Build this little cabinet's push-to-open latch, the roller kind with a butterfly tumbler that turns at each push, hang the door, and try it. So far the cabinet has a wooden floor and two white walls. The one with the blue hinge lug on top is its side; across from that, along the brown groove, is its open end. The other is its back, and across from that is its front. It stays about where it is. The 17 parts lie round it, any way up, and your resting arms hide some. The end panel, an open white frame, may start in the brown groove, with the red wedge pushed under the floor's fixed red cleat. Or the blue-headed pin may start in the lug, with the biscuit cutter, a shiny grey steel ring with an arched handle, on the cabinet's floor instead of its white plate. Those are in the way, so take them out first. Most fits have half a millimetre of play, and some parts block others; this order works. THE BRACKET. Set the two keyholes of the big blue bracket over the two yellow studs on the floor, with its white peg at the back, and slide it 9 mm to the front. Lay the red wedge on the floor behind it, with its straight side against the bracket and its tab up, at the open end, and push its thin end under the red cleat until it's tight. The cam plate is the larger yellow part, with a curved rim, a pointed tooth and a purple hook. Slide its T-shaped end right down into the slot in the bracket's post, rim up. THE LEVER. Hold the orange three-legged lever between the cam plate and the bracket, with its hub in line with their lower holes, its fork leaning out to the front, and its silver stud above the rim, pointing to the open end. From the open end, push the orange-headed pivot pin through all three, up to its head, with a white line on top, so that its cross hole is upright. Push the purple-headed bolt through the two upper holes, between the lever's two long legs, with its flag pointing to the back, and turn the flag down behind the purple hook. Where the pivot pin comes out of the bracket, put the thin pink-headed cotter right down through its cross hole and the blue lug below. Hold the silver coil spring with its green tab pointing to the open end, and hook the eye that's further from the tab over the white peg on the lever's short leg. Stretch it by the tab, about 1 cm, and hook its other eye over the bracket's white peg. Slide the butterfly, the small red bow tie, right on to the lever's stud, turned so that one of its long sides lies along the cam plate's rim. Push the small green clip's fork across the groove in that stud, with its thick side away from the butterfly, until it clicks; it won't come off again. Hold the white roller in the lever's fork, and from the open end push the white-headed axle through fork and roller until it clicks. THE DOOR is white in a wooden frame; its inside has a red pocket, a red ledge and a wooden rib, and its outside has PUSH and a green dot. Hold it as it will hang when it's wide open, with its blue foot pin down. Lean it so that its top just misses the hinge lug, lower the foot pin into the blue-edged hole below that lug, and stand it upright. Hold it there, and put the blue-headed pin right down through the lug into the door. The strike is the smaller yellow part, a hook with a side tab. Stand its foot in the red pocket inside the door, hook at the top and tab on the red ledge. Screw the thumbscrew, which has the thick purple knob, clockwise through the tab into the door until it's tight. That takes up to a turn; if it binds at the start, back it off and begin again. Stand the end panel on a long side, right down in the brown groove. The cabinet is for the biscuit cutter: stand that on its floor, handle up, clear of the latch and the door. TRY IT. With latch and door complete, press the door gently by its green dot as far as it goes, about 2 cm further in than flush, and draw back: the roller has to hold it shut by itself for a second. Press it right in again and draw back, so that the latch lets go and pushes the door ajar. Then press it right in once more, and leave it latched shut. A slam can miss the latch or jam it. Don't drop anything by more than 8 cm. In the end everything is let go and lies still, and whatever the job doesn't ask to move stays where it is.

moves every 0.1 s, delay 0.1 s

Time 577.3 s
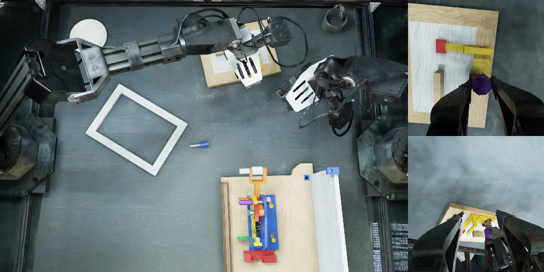C578 R551695324469594517426488434038 L528701338526596510534500406022

R506508498498502498500 L498503500
R506508497498502497500 L498502499
R506508497498501497500 L498503499
R505508498498501498500 L498502500
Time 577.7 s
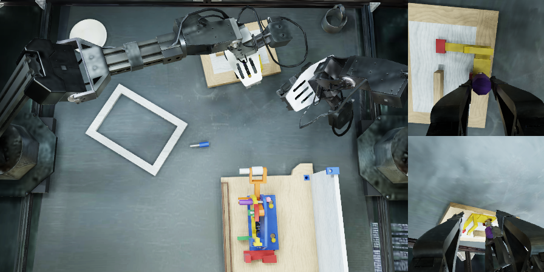C578 R551695324469594517426488434038 L528701338526596510534500406022

R505508498 L498502500
R505507498 L498502500
R505508497 L498502500
R505508497498501498500 L498502499
